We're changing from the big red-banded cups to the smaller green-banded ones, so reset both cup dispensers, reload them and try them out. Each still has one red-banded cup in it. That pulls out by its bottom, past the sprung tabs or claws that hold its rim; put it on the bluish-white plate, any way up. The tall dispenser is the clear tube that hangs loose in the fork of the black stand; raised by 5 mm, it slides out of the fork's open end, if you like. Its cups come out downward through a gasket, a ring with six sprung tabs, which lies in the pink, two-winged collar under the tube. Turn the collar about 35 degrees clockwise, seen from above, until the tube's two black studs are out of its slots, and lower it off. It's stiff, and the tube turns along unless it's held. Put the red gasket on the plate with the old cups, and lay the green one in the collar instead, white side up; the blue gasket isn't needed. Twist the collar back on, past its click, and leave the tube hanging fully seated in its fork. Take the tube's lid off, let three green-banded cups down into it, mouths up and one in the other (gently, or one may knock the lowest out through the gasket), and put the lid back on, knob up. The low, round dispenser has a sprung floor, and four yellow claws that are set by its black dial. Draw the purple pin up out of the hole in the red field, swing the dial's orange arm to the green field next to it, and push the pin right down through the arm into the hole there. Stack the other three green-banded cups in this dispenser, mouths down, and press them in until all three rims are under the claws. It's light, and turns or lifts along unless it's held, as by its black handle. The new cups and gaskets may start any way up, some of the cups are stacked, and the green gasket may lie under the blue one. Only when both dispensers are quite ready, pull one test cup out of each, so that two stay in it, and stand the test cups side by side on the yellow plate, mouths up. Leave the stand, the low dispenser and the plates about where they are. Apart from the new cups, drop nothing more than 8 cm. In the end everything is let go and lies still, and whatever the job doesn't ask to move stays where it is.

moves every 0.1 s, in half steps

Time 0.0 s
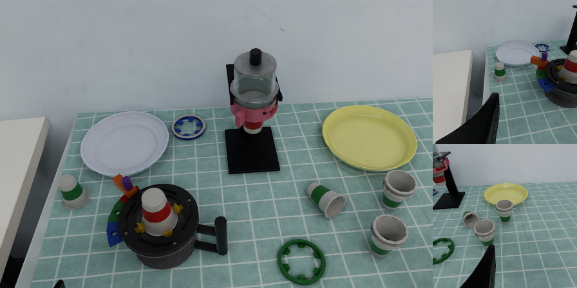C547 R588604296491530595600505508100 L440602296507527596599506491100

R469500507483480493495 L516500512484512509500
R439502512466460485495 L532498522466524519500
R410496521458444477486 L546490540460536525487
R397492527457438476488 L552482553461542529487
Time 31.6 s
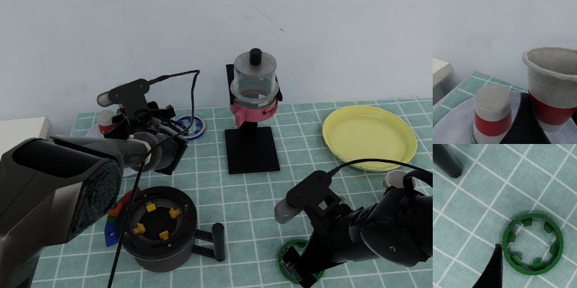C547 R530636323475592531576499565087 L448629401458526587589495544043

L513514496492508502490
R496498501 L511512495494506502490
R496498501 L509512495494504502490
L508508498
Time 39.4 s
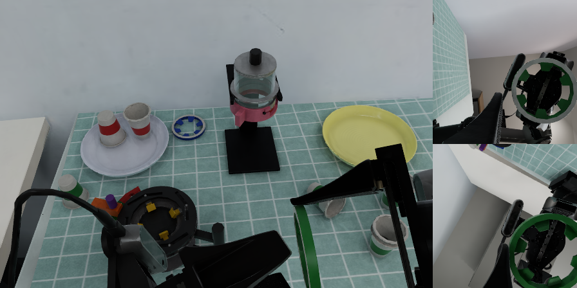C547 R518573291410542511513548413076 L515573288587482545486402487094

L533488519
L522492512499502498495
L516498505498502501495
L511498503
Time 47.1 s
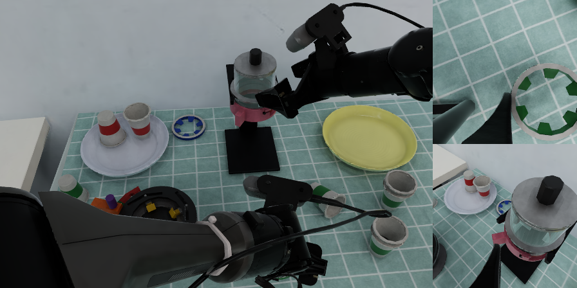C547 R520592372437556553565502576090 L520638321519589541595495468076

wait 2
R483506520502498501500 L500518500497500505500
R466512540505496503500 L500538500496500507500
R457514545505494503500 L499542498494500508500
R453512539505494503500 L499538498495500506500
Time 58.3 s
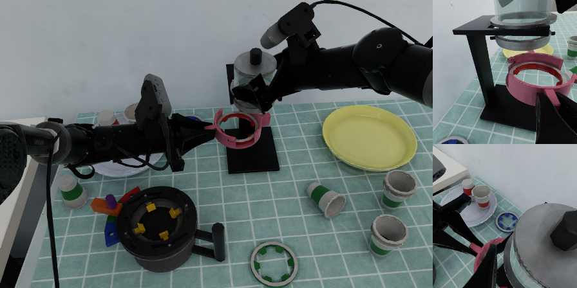C547 R513595380433552553562499578097 L496616368593524529527510404010

R570480443 L586544405534548544491
R568494402506480471500 L572542421530540537491
R556508370512460442500 L551536442521530529491
R529548368511446419494 L522528468512516517491
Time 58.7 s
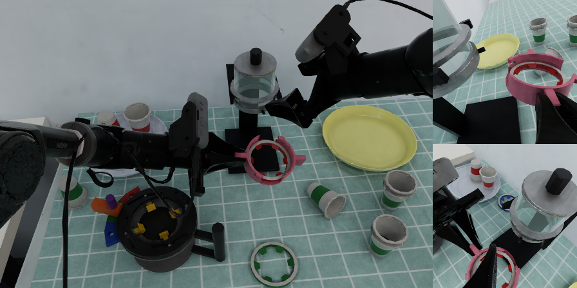C547 R524592365437561548551486585096 L509620356592536512501529404010

R506584377507440408494 L504522486503504510491
R481630424504444403493 L500518494
R468658464506448402500 L500516494
R476618491505468434500 L500516494
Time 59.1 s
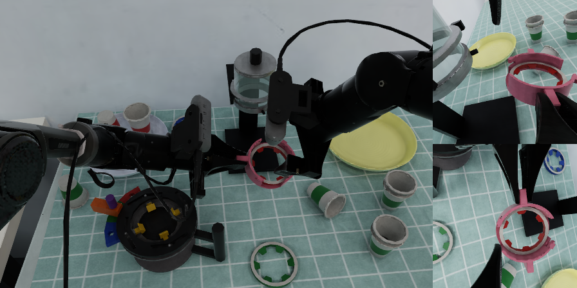C547 R520611352463587533507467594088 L509620356592538511499530405010

R490566501502484466500 L500516494
R499520502501496489500 L499512496
R499502504 L499506498
R499506502
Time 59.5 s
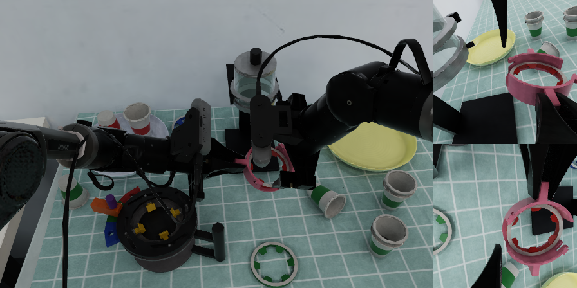C547 R520615351470590532500466594088 L508622355591539512500530404010

R499506502
R501506502
R501506502
hold
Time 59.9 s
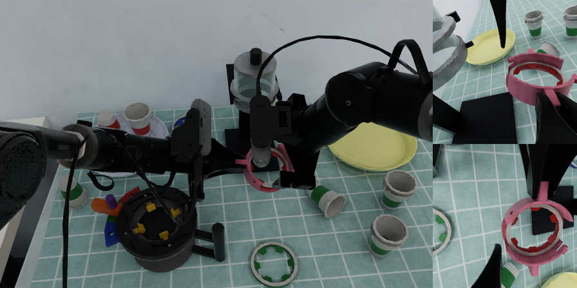C547 R520616352470590532500466594088 L508622355591539512500530404010

hold
hold
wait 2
R496514507
R492528515498498499500
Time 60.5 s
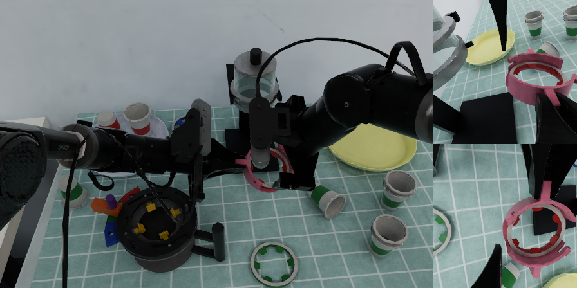C547 R520617352470590532500466594088 L508622355591539512500530404010

R491534517
R488534516
R491526513500496500500
R491522513
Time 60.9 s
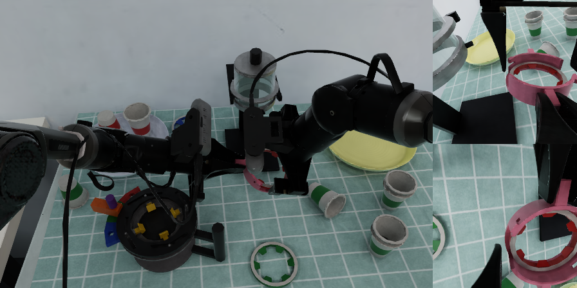C547 R519624354472591530498468595088 L508622355591539512500530404010

R491516511500496500500
R491514511
R492510509
R494508506
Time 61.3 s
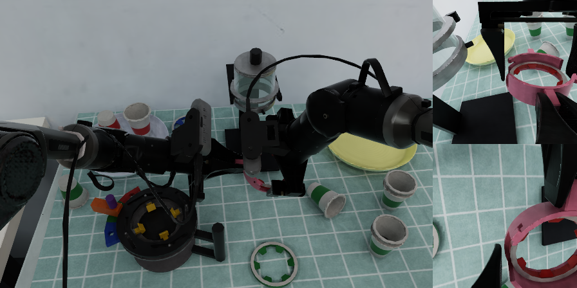C547 R518627355472592529497469595088 L508622355591539512500530404010

R493502504
R495498504
R495498504
R496498501
R496496501
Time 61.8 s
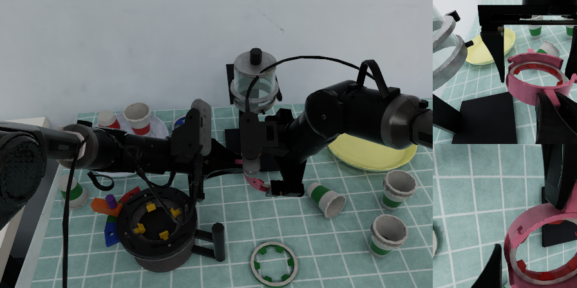C547 R517627356472591529497469595088 L508622355591539512500530404010

R496498501499500502481
R498498501498500501481
R501498502500500500490
R500498500500500500490
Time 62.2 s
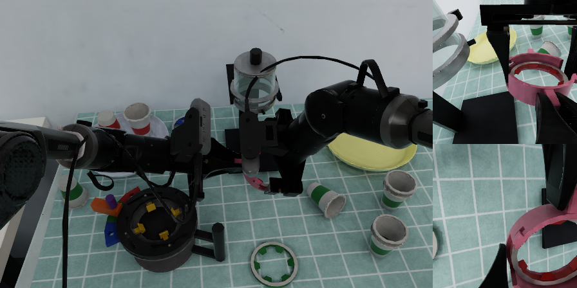C547 R517627356471591529497469595080 L508622356591539513501529404010

R500498500500500500490 L503500497
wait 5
R503488497
R505478494502500501490
R508470491
R510464491505500503490
R509458489506500505490
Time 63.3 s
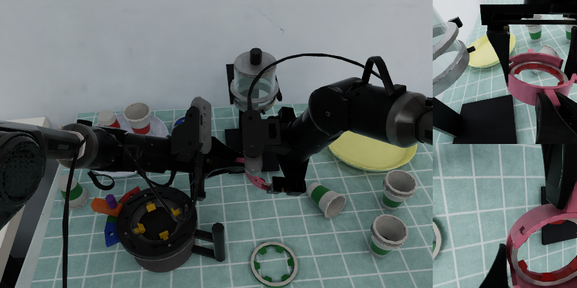C547 R518626355471591529497469595080 L509620355592537511500529404010

R509456489506500505490 L497508503
R504460493506500505490 L494512506
R501466496506500505490 L490514507502498506491
R498468499506498505490 L490516507502498506491
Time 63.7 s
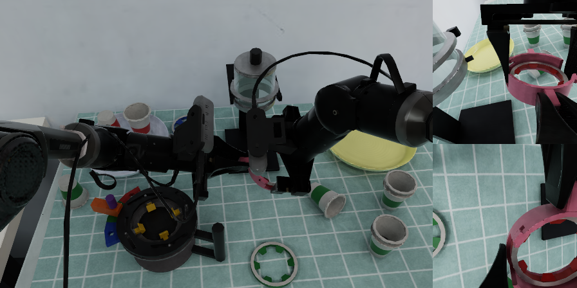C547 R520624354471591529498469595080 L510619354593536510499529404010

R498470499506498505490 L490516507502498506491
R498470499506498505490 L491514505
R498470499506498505490 L491514505
R498472499505498503490 L491514505
R496476499 L491514505502498506491
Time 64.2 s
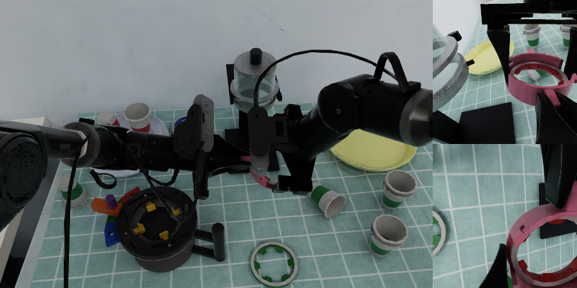C547 R520623354471591530498468595080 L511618354593535510499530405010

R496480501 L489516505502496506491
R496484501 L489520505500496506491
R496488501 L489522505500496506491
R496492499 L489524505500496508491
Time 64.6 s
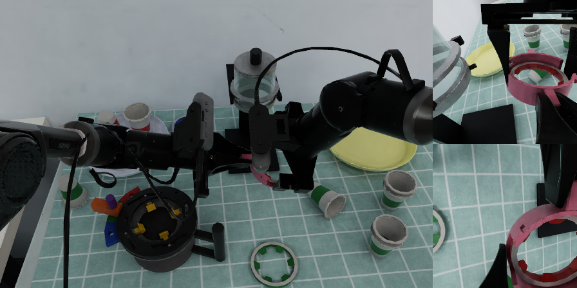C547 R520622354471591530497468595080 L511617354593534510499530405010

R496492501 L487526506500496508491
R496494501 L487526506499496509491
R496494501 L487526506499496509491
R496496501 L487526506499496509491
R496496501 L487528506499496509491
R496496501 L487528506499496509491
R496496501 L487528506499496509491
R496498501 L487528506499496509491
R496498501 L487528506499496509491
L487528506499496509491
L487530506499496509491
L487530504499496509491
L489530504499496509491
R496504501 L489530504499496509491
R496508501 L489530504499496509491
R495514504 L489530504499496509491
R494518506498500499490 L487530504499496509491
R490524507 L489530504499496509491
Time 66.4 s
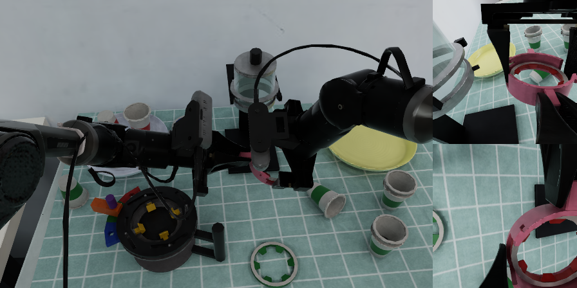C547 R520621354470591531497467594080 L510617355594534510499531405010

R492530507 L490530503499496509491
R494536506 L494530500497496509491
R494540506495502497490 L496530499497498509491
R494544506493502498490 L495526497496498507491
